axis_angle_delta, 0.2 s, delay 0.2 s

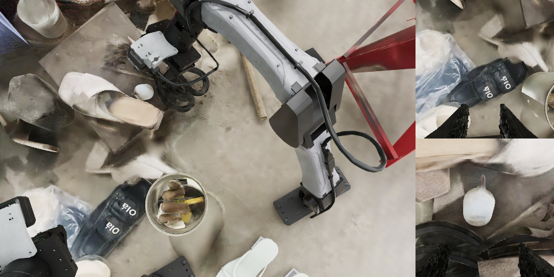R 422 -31 192, -1 62 -79, 96 23 16, 59. L 204 252 299, 42 -5 -91, -11 -99 1, 28. Camera 147 -1 782, 15 -9 -99, -49 -87 0

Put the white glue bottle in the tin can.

right position: -0.6 0.6 0.6; rotation: 0.79 0.59 0.17 3.5; gripper: 6.0
left position: 0.0 0.0 0.0; rotation: -0.40 0.19 -0.90 0.1; gripper: 2.8
